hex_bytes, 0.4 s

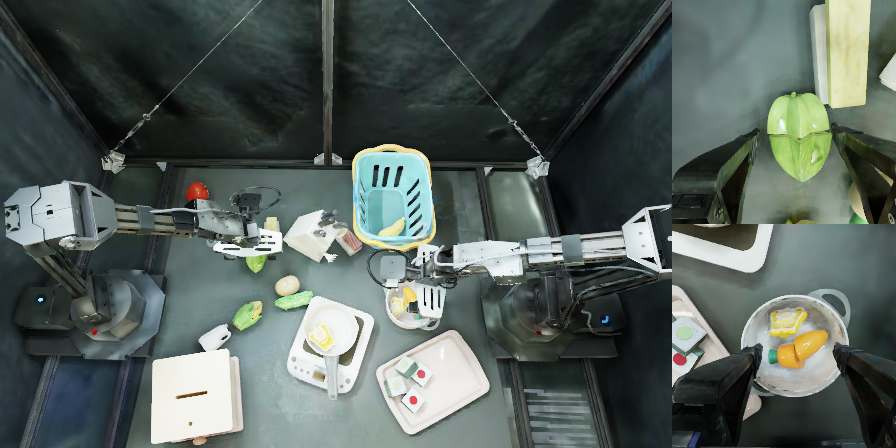R 182 902 283, -28 96 2, 8 1 100, 60. L -178 976 400, 1 99 17, 100 -1 0, 60. Camera 1002, 2 89 45, 100 -2 0

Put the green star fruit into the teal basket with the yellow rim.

8008008008008008000008037FE804800800800000
